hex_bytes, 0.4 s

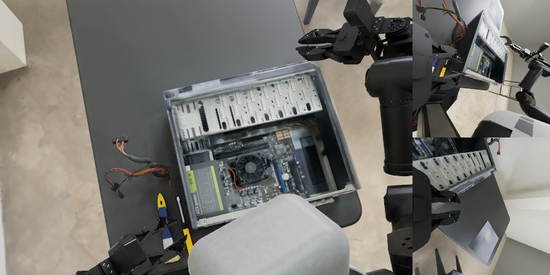R 240 930 469, -66 69 30, 41 -1 91, 18. L -63 939 16, 68 60 43, 53 1 -85, 33. Camera 1141, 0 97 24, 100 0 0

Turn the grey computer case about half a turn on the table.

92886D9A48E77C374AFF79A8B08A196477F294AFFF
